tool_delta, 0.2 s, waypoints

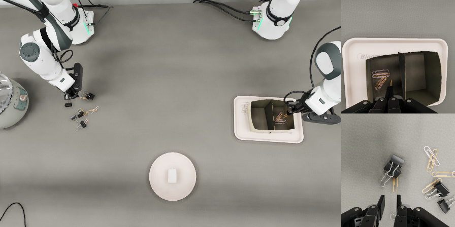R -508 987 465, 1 100 1, 9 1 -100, 24. L 454 901 320, -21 98 0, -98 -21 5, 2. Camera 1035, -4 94 34, 100 4 0

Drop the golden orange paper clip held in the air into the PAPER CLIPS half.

R498505499499499499499 L485499493500499499498
